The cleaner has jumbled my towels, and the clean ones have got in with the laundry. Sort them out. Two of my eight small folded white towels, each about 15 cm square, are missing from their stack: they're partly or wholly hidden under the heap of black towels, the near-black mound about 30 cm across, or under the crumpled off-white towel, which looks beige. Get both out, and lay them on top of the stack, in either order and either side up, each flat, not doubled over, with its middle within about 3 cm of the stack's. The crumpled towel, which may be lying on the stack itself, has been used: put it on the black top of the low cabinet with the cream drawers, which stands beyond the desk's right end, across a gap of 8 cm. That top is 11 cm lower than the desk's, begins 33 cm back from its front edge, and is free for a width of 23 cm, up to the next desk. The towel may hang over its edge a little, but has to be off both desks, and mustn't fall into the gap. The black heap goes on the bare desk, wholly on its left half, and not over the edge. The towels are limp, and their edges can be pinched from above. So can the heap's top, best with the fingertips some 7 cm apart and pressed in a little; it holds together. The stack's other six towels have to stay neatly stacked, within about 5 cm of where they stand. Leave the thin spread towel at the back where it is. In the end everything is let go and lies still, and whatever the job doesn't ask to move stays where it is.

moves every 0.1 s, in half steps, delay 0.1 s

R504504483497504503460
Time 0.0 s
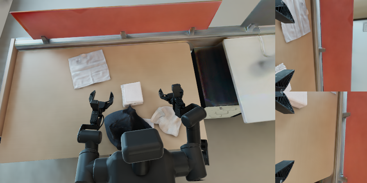C570 R553781364485560578598500519108e582769247 L443776358511526596599498490108e433769213

R510506467494508503460
R520512433490518507460
R527516411485526511460e448512442
R531522391482530513472e468504426
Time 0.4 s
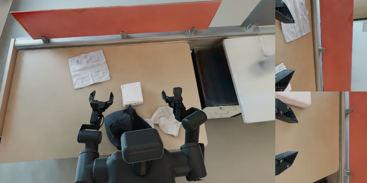C570 R555782355489564576599504511068e576771242 L443776358511526596599498490108e433769213

R544528382480532513482
R543532378477534513492
R541530379478534512500e482480397
R539530379480534513500e510462377
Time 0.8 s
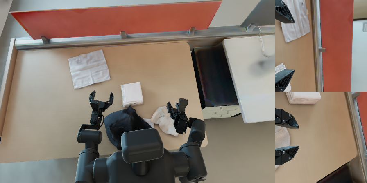C570 R562787332499574568598514487047e568770226 L443776358511526596599498490108e433769213

R538532372477532510500
R538532372475530512500
R536532373477530513500e521408365
R534546388480526507500e522396372
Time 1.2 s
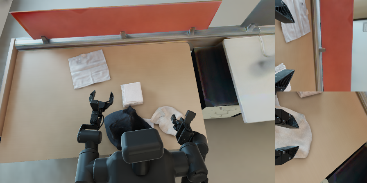C570 R569792309505583556591520463046e569760203 L443776358511526596599498490108e433769213

R528562402483520505500
R510576434487512506500
R504586456490508504500e500454462
R497586479494504503500e514474482
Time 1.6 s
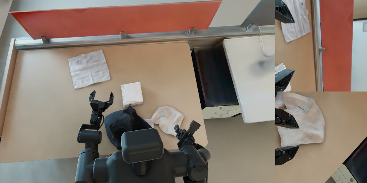C570 R574804294509587548584519450046e571745185 L443776358511526596599498490108e433769213

R491580487
R490558492
R493540495e534492502
R497518500e534490502
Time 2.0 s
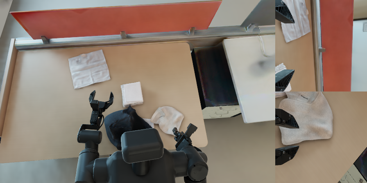C570 R574817292509588547583519448046e572742183 L443776358511526596599498490108e433769213

R497510494
R497504497
R499502499
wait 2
R501506501500498500500
R503512503500496500500
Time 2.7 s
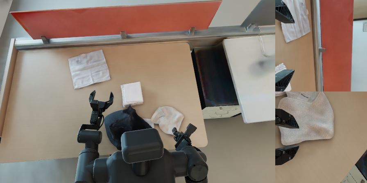C570 R573819292508588546584519449046e577741184 L443776358511526596599498490108e433769213

R503510506e546490509
R503510506500496500500e560486513
R500514500499492499500
R501514499
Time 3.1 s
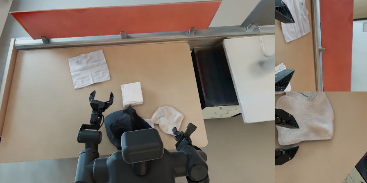C570 R574821293507588547585519451046e584740186 L443776358511526596599498490108e433769213

R501512501e538490512
R500512506500498500500e544490516
R499514499
R499514499
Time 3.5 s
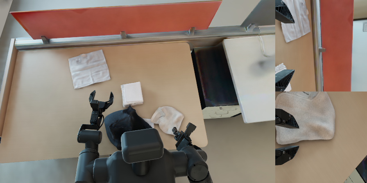C570 R574823293507588546586519453046e590739188 L443776358511526596599498490108e433769213

R499514501
R500510503e518496508
R499510501e522494510
R499514499
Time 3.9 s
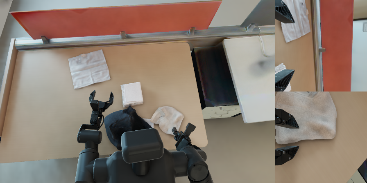C570 R575826294506588547586519453046e591739189 L443776358511526596599498490108e433769213

R499514496
R500512500
R500514500
R500500500
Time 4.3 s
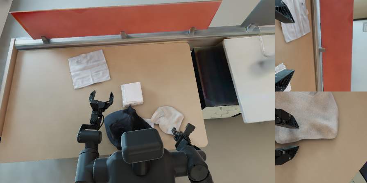C570 R574828293506588547586519453046e593739189 L443776358511526596599498490108e433769213

R500500500
hold
hold
R501498499500500500460
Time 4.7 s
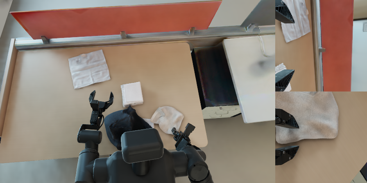C570 R574828293506588546586519453046e593739190 L443776358511526596599498490108e433769213

R500496497500500500460
R502496496500500500462
R502500496499500499478
R500452497508496490487
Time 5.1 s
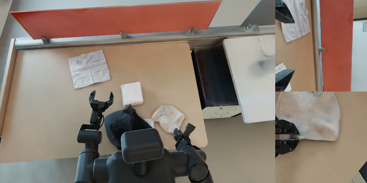C570 R574828294506588547586519453013e593738189 L443776358511526596599498490108e433769213

R500402500518492484487
R496378498522492483487
R499378496521492481490
R496378496519494483490e516414470
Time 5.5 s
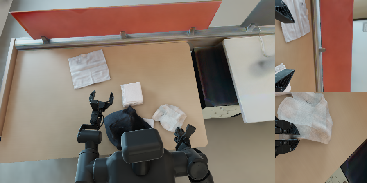C570 R575809294514581558590514459013e593728183 L443776358511526596599498490108e433769213

R496378496519494483490e520406477
R492428494510494491490
R492480491
R497500497
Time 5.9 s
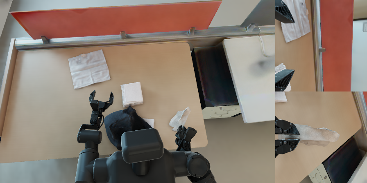C570 R575791294519572566593509464013e596715179 L443776358511526596599498490108e433769213

hold
hold
hold
hold
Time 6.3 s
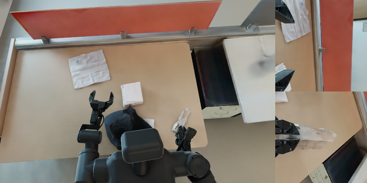C570 R575791294519573566593509464013e596715179 L443776358511526596599498490108e433769213

R503490519501504501490
R507484537501506504490
R517466579505512506490 Le467492500
R526454609508516506490 Le457490501
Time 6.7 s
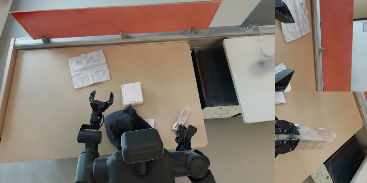C570 R575790297519575564591511460013e597722183 L443776358511525596599497490108e433769213

R537436631514518509490e544626620
R547428633514520509490e548602637
R562418622512522508490
R568412614512520511490 Le464490502
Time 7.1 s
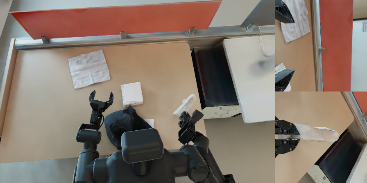C570 R582780318522574563583519448012e605743204 L443776358511525596599498489108e428768213

R577414609512522511490 Le459488502
R584420605511524509490
R585434603509522510490
R590444605509522510490e553460592
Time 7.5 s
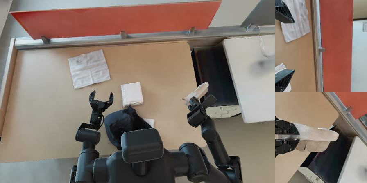C570 R596766338525573563573529438012e614746227 L443776358511526596599498489108e425767213

R594462604508524512490e551450580
R596476600507522510490 Le477492502
R597492598505522512490 Le477492502
R599498597506522513490
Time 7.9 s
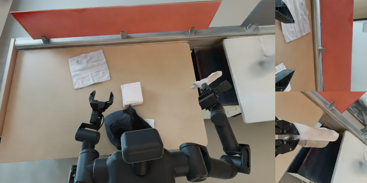C570 R614760358529572563560538429012e622739243 L443776358511526596599498490108e423766213

R599506594506522513490e518460567
R600512590504524513490e514460569
R603522587502524511490
R600528587506522513490
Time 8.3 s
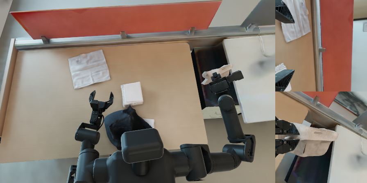C570 R633763377531573560544545422012e624733256 L443776358511526596599498490108e422766213

R594546580506522513490
R590562572505524514490
R565592551506524516490
R549608536506524516490 Le489496502
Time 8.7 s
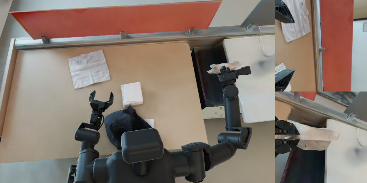C570 R653774392535573559527552419012e619734270 L443776358511526596599498490108e421766213

R528622507502518514490 Le487496501
R519616491501512510490
R514606468501508504490
R510604451
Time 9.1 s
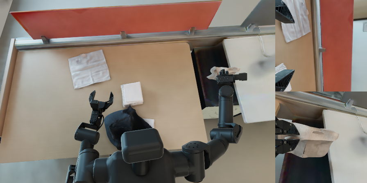C570 R659796393536574557514557419012e613739275 L443776358511526596599498490108e420765213

R507598437
R509590430e493536450
R509588424e494536446
R508584423
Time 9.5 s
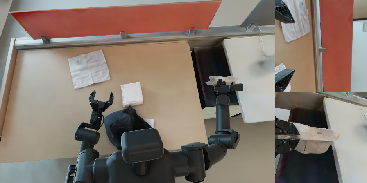C570 R661814382536574557514556419012e612745267 L443776358511526596599498490108e420765213

R511582423
R509582427
R508584431
R510584434497502503491
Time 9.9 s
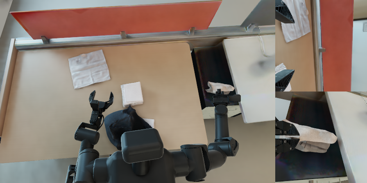C570 R663829369536574558514557419009e611750258 L443776358511526596599498490108e420765213

R508576444497502503491
R507568454497500500491
R502562466 L505498490497508503461
R500562467 L512496481494514505461
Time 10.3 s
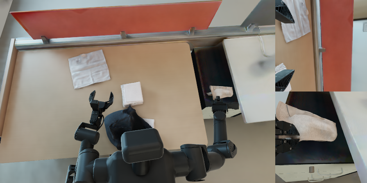C570 R665842359536574557514556419009e609752255 L443776358512526596599498488106e419765213

R497548479 L519492464491526511466
R498538483 L528490450489538515481
R496520493500502503531 L526488442486544521495
R496506496500502503531 L529488439483546520500
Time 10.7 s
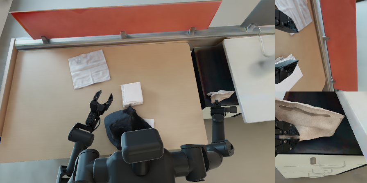C570 R666850355536574557514556418010e607754257 L449775350530534589594504467070e408758212

R493496498501500501527 L528486442485546519500
R493494495500500500511 L527486443486546521500
R492482485 L526488442485548522500
R490468480 L527486443483548520500
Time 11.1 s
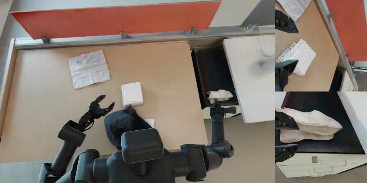C570 R664850354536575556513556418038e608754254 L456773337552550570576509436070e392746216

R482438462 L527486446485546519500
R471416448499498499500e515488392 L530484446488548519500
R467402454491486487500e522474402 L530486443486548521500
R465398464484478479500 L530488443486548521500
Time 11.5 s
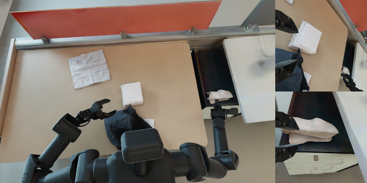C570 R659836347536575555516554417038e612751239 L462771325564564542549509413070e380732227

R468400486479470471500 L531488442485548519500
R473408494475466466500 L531490439485548519500
R472416499475464466500 L538508438489536515500
R473416500476466468500 L551522435494528511500
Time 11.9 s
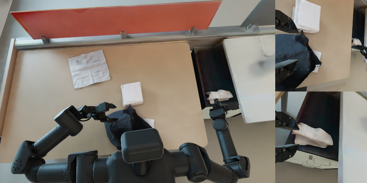C570 R653817344541576551542534416038e620741231 L468770312564576513517502401070e375721240

R477430499479472473500e528454501 L556536433496518504500
R480438502484476477500e520464504 L551538446499508501500
R489456502489484485500 L535534458
R491470502493488490500 L527524467
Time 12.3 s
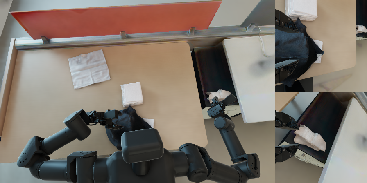C570 R649804344545575549562514423038e625732232 L477777301561579505507501400070e377726245

R499486499495496494500 L513512485
R499496499 L506504492
hold
hold
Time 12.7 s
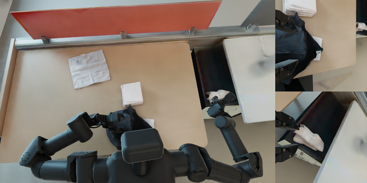C570 R648801344546575548565509424038e627729232 L479779298562579504507500400070e378728244

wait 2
L503506500
L506512500
L507512499
L506512500
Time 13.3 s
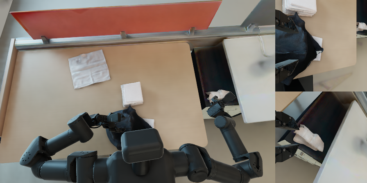C570 R648801344546575548565509424038e627729233 L480781298562579504507500400070e378729244

L504512502
L504512502
L504514499
L504514499
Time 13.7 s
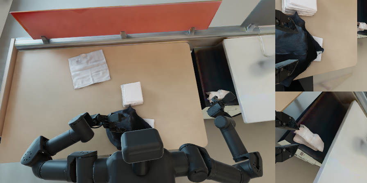C570 R648801344546575548565509424038e627729233 L480783299562579505507501400070e379730244

L504514499
L503514500
L501516499
L501514499
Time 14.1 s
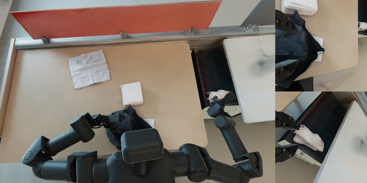C570 R648801344546575548565509424038e627729233 L481786299562579505506501400070e379730244

L500514497
L501516499
L501516499
L501516499e497494503
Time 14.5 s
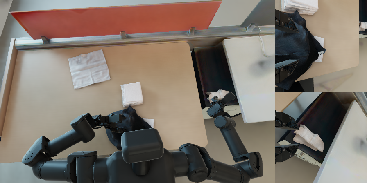C570 R648801344546575548565509424038e627729233 L481788299562579505506501400070e379731243

L501516499e497494503
L497514497
L500500500
L500500500500500500500
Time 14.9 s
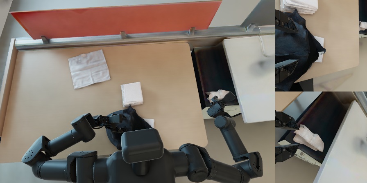C570 R648801344546575548565509424038e627729233 L481790299562578505506501400070e379730244

hold
hold
L497510500
L497518500
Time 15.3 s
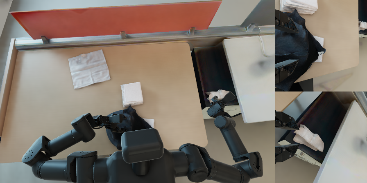C570 R648801344546575548565509424038e627729233 L482790299563578505506502400070e379730244

L499516499499500501460
L496514498499498501460
L494512497497498503460
L492514497497498503460
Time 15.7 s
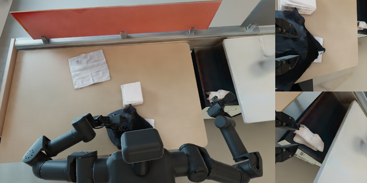C570 R648801344546575548565509424038e627729233 L483790299563577505505502400043e379731244

L492512500497498503463
L490512498497498503472
L490514495497498503480
L490516495497498503483
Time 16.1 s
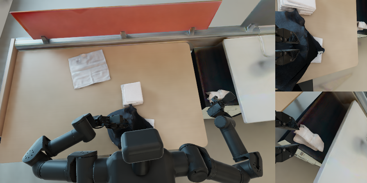C570 R648801344546575548565509424038e627729233 L483790300563577506505503400016e379731244

L492516494494498503487
L490516492494498503490
L490516492494498503491
L490516492494498503491
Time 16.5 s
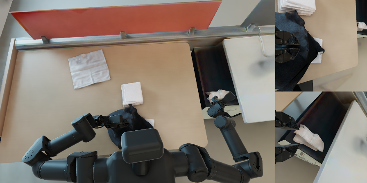C570 R648801344546575548565509424038e627729233 L483790300563577506505504400010e379730244

L490492492494498503491
L492470491494498503491
L494452497
L497442506
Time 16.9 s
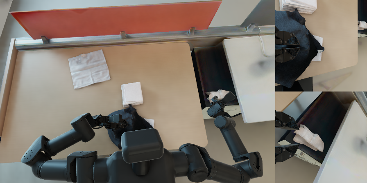C570 R648801344546575548565509424038e627729233 L482786298563578504506500400009e379730244

L500438506
L503434506
L505456506
L504480507
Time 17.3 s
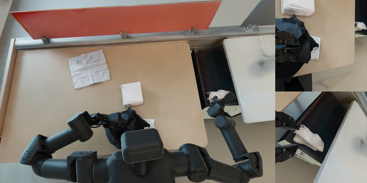C570 R648801344546575548565509424038e627729233 L481776298562578504506500400009e379728247

L503494503
L504496502
L504496502
L504496502
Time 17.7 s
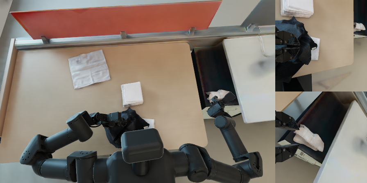C570 R648801344546575548565509424038e627729233 L481775299562578504506501400009e379728247

L503496500
hold
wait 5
R485496498499492499500 L497482503
R468494494494484497500 L493464504500498497491
